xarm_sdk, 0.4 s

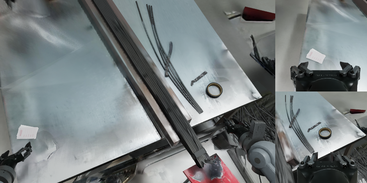R 444 -401 186, 68 1 -73, -8 -99 -8, 37. L 349 488 183, 68 14 -72, 33 -93 13, 92. Camera 111 4 1197, 43 -1 -90, -3 -100 0
right.set_servo_cartesian([444.2, -401.2, 186.2, -173.7, -42.4, -8.8])
right.set_gripper_position(308)
left.set_servo_cartesian([348.9, 488.0, 183.3, 169.8, -43.2, 26.5])
left.set_gripper_position(766)

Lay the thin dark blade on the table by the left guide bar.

right.set_servo_cartesian([467.5, -391.7, 175.4, -173.4, -40.5, -12.9])
right.set_gripper_position(305)
left.set_servo_cartesian([357.7, 488.9, 172.5, 169.5, -41.0, 32.5])
left.set_gripper_position(761)
